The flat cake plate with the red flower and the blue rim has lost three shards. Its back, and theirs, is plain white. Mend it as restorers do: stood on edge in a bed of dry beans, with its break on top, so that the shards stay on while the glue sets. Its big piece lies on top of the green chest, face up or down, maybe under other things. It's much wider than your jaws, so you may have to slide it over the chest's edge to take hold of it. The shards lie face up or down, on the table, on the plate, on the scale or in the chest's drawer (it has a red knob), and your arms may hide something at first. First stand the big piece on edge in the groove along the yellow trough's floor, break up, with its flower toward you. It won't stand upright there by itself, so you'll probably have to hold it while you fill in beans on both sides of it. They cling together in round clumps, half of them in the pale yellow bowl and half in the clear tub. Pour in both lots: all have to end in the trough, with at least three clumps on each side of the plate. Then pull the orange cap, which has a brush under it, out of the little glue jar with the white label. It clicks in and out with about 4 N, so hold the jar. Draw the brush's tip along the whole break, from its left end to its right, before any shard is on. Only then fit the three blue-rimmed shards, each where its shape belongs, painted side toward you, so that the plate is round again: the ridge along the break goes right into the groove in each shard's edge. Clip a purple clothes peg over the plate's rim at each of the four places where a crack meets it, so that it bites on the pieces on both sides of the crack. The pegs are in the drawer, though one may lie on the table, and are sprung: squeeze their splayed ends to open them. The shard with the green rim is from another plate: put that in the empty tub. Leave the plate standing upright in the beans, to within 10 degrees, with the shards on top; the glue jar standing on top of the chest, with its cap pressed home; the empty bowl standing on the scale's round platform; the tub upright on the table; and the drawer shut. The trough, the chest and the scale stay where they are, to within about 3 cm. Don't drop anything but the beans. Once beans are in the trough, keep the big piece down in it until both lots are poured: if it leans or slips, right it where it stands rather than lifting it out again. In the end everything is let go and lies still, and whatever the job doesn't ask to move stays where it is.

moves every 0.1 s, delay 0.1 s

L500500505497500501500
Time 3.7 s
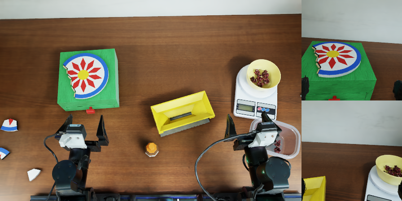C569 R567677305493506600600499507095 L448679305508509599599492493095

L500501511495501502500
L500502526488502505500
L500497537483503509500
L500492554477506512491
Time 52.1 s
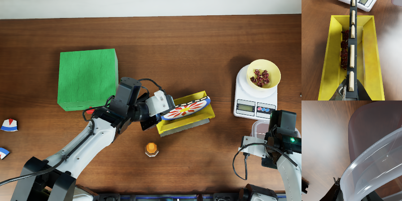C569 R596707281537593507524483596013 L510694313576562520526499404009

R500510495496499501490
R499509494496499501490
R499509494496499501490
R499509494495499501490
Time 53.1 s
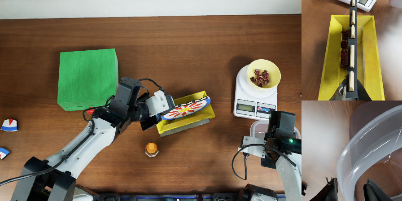C569 R596709280537593506524484596037 L510694313576562520526499404009

hold
R501499502
R501498502
R501498502
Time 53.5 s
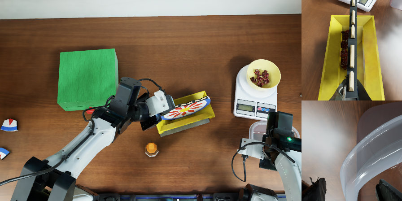C569 R595711279536593504523487596050 L510694313576562520526499404009

R501492501
R500486500
R499472500
R499459503503500499500
R499463507505500499500
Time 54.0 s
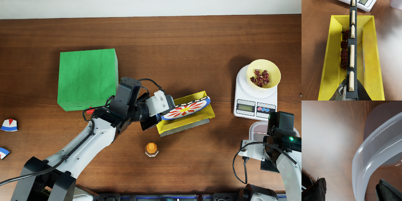C569 R595707277535594500523491597050 L510694313576562520526499404009

R500475507505500499500
R506484511504503500500
R512485518503506502500
R526482535504512505508
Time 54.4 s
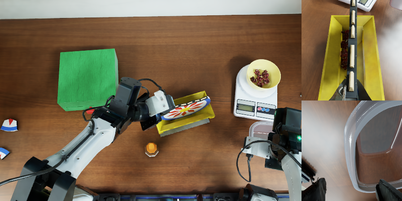C569 R596700279535593503525488596050 L510694313576562520526499404009

R538481548505516508508
R545488558506518510506
R546495560507519510500
R545501562508520511500
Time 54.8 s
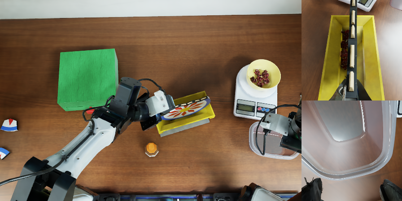C569 R610697293528596498544489589059 L510694313576562520526499404009

R545503562508522511500
R545503562508524511506
R544504561507525511506
R543510559507526511511
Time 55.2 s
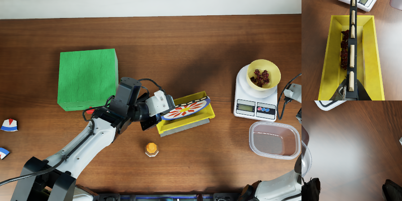C569 R627699314517598498563491577064 L510694313576562520526499404009

R543516559508526510509
R537523552507524510500
R532528546506522509500
R517525529504516507500
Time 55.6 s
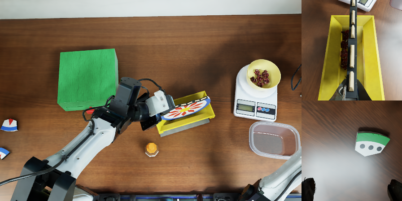C569 R645707333506600501581495558074 L510694313576562520526499404009

R506521516503510504500
R499509507502506502500
R499502506502504501500
R498501504501503501500
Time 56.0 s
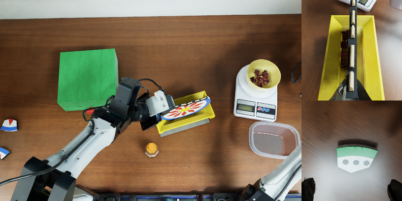C569 R647712336503600501585496553074 L510694313576562520526499404009

R498502503501503501500
R498501503501503501500
R498501503
R498501502
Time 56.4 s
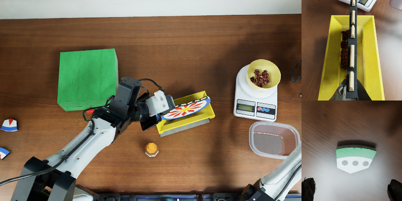C569 R647712336503600502586496551074 L510694313576562520526499404009

R499501502
R499501502
R499501501
hold
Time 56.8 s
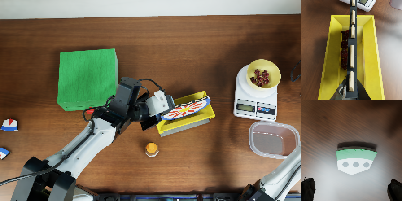C569 R646712336503600502587497550074 L510694313576562520526499404009

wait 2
R501504502
R503509503
R503515503
R503517503
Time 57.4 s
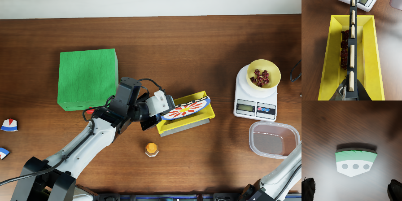C569 R647714337503600502587497550074 L510694313576562520526499404009

R502514501499500501500
R500514499
R500513499
R500510500498500501500
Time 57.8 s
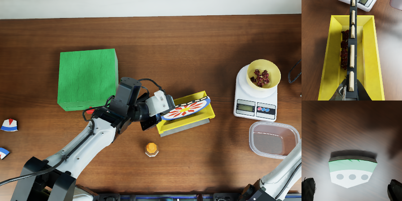C569 R647718338502600502587498550074 L510694313576562520526499404009

R500508500
R500509500
R500509499498500502500
R500507498
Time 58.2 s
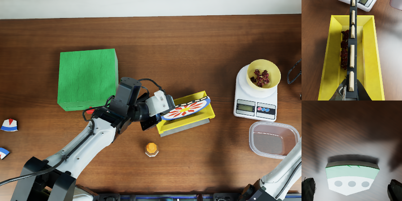C569 R647721338501600501587499550074 L510694313576562520526499404009

R500506499
R499502498
hold
hold
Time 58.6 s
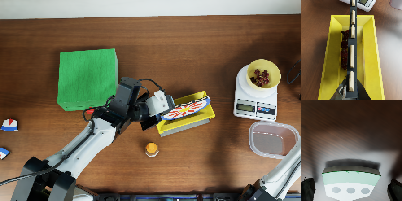C569 R648723338500600500587500550074 L510694313576562520526499404009

R500500499500500500473
R500499499500500500473
R500499499500500500488
R500500499500500500494
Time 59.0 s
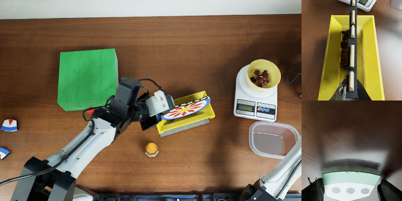C569 R647723338500600500587500550053 L510694313576562520526499404009

R500499499500500500494
R500500499500500500494
R500493499500500500505
R500486499501500499500
R499471499
R499457499503501497500
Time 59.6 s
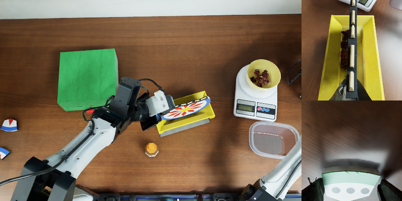C569 R647722337499600498587502550053 L510694313576562520526499404009

R485451487505507496500
R471447475506513495500
R455450461505518496500
R450458456504521497500
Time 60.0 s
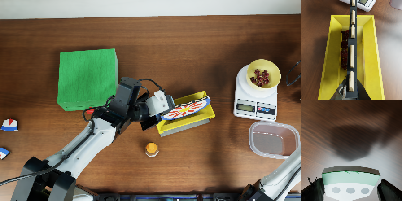C569 R638711327499600498591502541053 L510694313576562520526499404009

R445468454502522498500
R444473455501523499500
R445474455502523499500
R446474455502524498500
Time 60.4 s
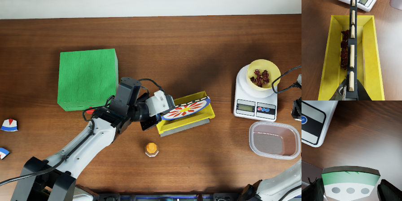C569 R622703312499600497597502523053 L510694313576562520526499404009

R446482454502524498500
R446491454502524498500
R456502461501520499500
R467508471500517500500
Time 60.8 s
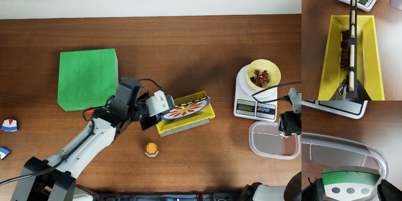C569 R605698296500600500600500502053 L510694313576562520526499404009

R481508484500511500500
R490505493500506500500
R496514499501503499500
R497526500
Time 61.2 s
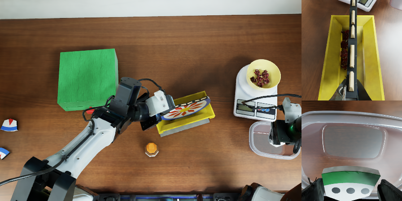C569 R599700291500600499599500490053 L510694313576562520526499404009

R496535497
R495538495
R495539495
R495538495
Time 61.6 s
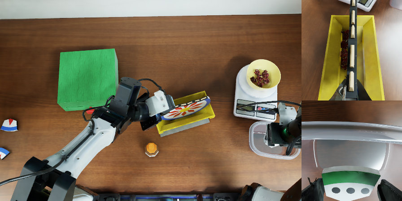C569 R599710292501600501599499489053 L510694313576562520526499404009

R495530495
R495522494
R496513495
R496508496
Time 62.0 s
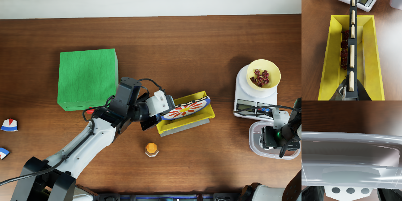C569 R599719291500600500599500489053 L510694313576562520526499404009

R496505497
R497504497
R497504497
R497504497
R497503498
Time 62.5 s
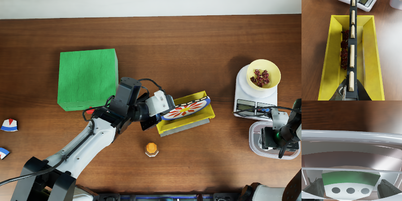C569 R599720291500600500599500489053 L510694313576562520526499404009

R499502499
hold
hold
hold
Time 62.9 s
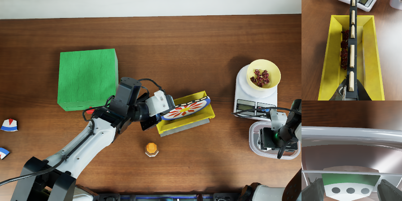C569 R598720291500600499599500490053 L510694313576562520526499404009

R500500500500500499514 L500502501499500500491
R500500500500500499512 L499505502498500499491
R500500500500500500507 L499505505495500499491
L498505507493500498491
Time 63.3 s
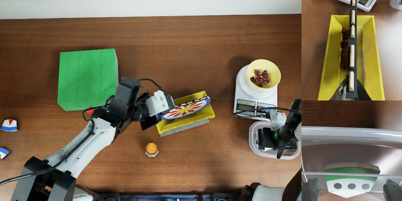C569 R598721291500600499599500490065 L509694314577561519526498404009

R501494500 L499504507493500498491
R501488500 L499504507493500499491
R501471501 L500504505495500500491
R504455505 L500504504496500500491
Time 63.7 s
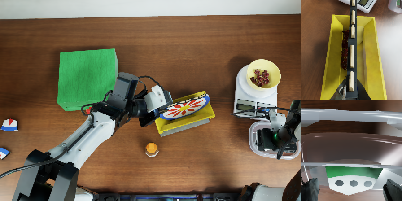C569 R596720288497600494599503490065 L509694315578561515525492404009

R509442515507501495500 L500504502497499500491
R510439519508502494500 L500504502497499500491
R512450532514510488500 L500505502497499500491
R515460547520519482500 L500505502497499500491
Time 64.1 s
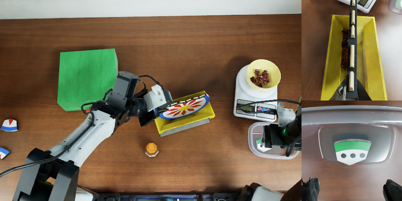C569 R597705290499600498599500488065 L509694316578561515525492403009

R516468556526528480495 L500505502497499501491
R519470561531535480495 L500505503497499501491
R520469560536539485495 L500505503497499500491
R520471556538540489500 L500505503497498500491
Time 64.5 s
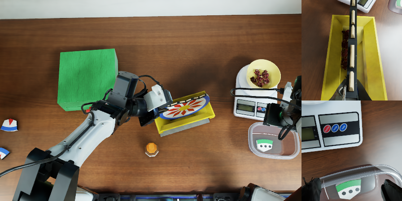C569 R601697310522594524593488465060 L509694316578561515524492403009

R518477551540540496495 L500505502497498500491
R517484548541539501500 L500505502497498501491
R515501539537534505490 L500505502497498501491
R514520530531529508492 L500505502497498500491
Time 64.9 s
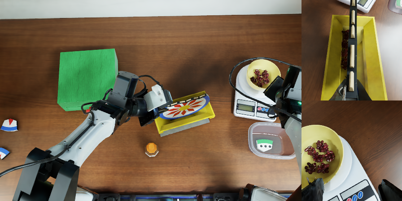C569 R606689332542571556574510433053 L509694316578561515524492403009

R509524511516519507500 L500504502497498500491
R505515499505512505500 L500504502496498500491
R504501498502507502500 L500504502497498500491
R504496500502504500500 L500505502497498500491
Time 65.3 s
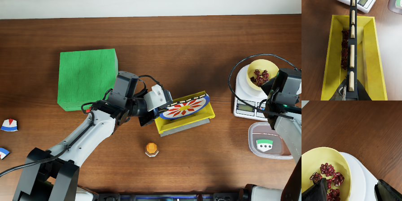C569 R608696337549563560559527424047 L509694316578561515524492403009

R503496501 L500505502497498500491
R503496501 L500505502496498500491
R502496501 L500505502497498500491
R501496501 L500505502497498500491
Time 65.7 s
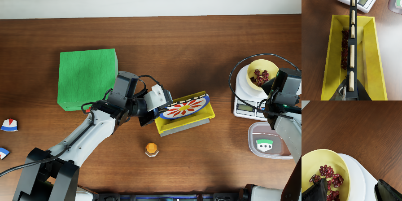C569 R608695336550563560557528423047 L509694316578561515524492403009

R501497502 L500505502497498501491
R500497502 L500505502497498501491
R500497502 L500505502497498500491
R500497502 L500504502497498500491
R500497502 L500504502496499500491
R500497502 L500505502497498500491
R500497502 L500504502497498500491
R500498502 L500505502497498501491
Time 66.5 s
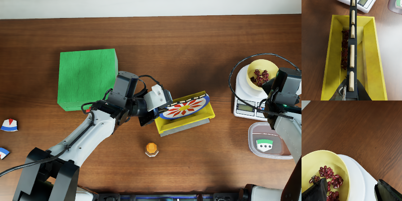C569 R609695336551562560557528423047 L509694316578561514524492403009

L500505502497498500491
L500504502497498500491
L500505502497498500491
L500505502497498500491
R500505503 L500505502497498500491
R501509506 L500505502497498500491
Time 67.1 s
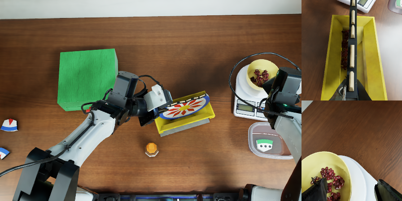C569 R609695337551562560557528423047 L509694316578561514524492403009

R501515509 L500505502497498501491
R501517509 L500505502497498500491
R500515508 L500504502497498500491
R500513505 L500505502497498500491
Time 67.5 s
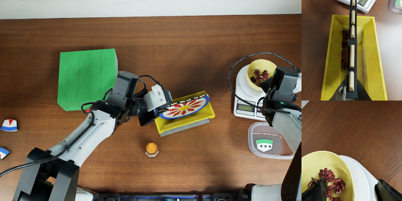C569 R609699340550562560557528423047 L509694316578561514524492403009

R500511504 L500505502497498500491
R501510503 L500505502497498500491
R500511501 L500505502497498500491
R500510500 L500505502497498500491
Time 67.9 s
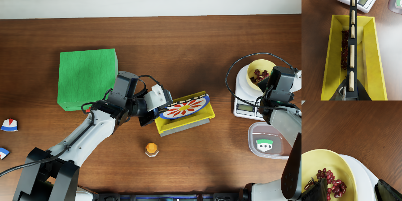C569 R609702342550562560558528423047 L509694316578561514524492403009

R500511500 L500505502497498501491
R500512499 L500505502497498501491
R500511498 L500505502497498500491
R500508497 L500504502497498500491
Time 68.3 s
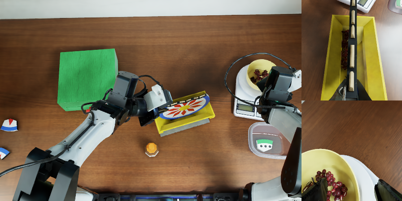C569 R609704343550562561558528423047 L509694316578561514524492403009

R500506496 L500504502497498500491
R500506497 L500504502497498500491
R500506496 L500504502497498500491
R499506496 L500504502497498500491
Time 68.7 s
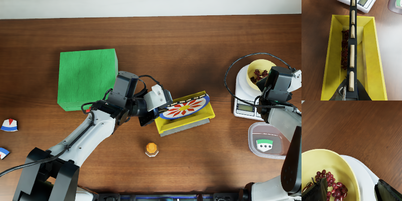C569 R609705343550561561558528423047 L509694316578561514524492403009

R499506496 L500505502497498500491
R499506495 L500505502497498500491
R499505496 L500505502497498500491
R500504497 L500505502497498500491
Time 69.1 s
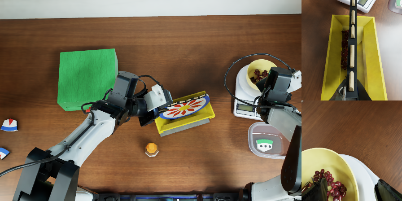C569 R609705343551562560557528423047 L509694316578561514524492403009

L500505502497498500491
L500505502497498500491
L500505502497498501491
L500505502497498501491
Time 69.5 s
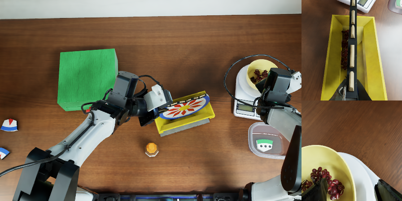C569 R609706342550562560557528423047 L509694316578561514524492403009

L500505502497498500491
R500500500500500500460 L500504502497498500491
R500500500500500500460 L500504502497498500491
R500500500500500500477 L500504502497498500491
R500501499499500500491 L500504502497498500491
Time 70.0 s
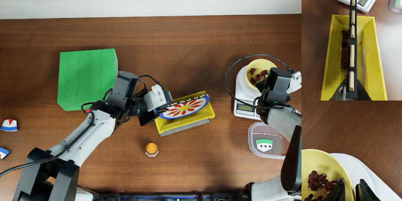C569 R609706343551562560557529423010 L509694316578561514524492403009

R500501499499500500492 L500504502497498500491
R500501499499500500492 L500505502497498500491
R500496499 L500504502497498500491
R500490499 L500504502497498500491
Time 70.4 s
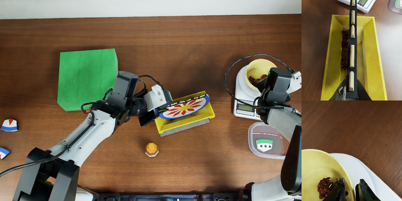C569 R609706343551562560557529423010 L509694316578561514524492403009

R499476498 L500505502497498500491
R498462499500498500492 L500505502497498500491
R484460490496490502492 L500505502497498500491
R471457485495481504492 L500505502497498501491
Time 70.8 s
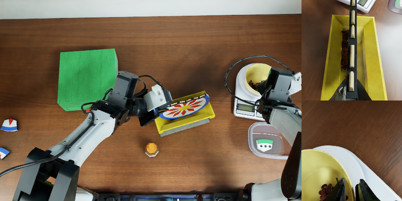C569 R607705337549569554556522420009 L509694316578561514524492403009

R456459479493472508492 L500505502497498501491
R446464476492467510492 L500504502497498500491
R440469474491464513492 L500504502497498500491
R439470475491463515492 L500504502497498500491
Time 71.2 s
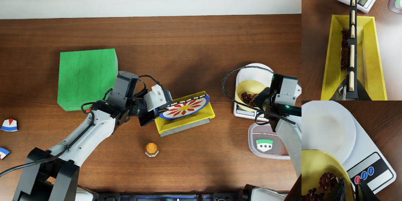C569 R595701322529585545571512431009 L509694316578561514524492403009

R438470475493464516492 L500505502497498500491
R437470475494464518492 L500504502497498500491
R436472473494465520492 L500504502497498500491
R436473472495467521492 L500505502497498500491
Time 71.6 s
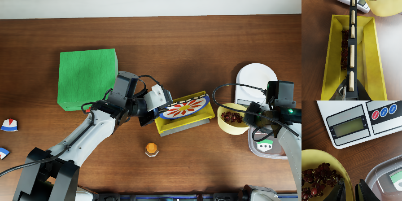C569 R578700306500596527588513455009 L509694316578561514524492403009

R435474471495469523492 L500505502497498500491
R435475470495471524492 L500504502497498500491
R439481487495474525492 L500505502497498500491
R442486503496477525492 L500505502497498500491
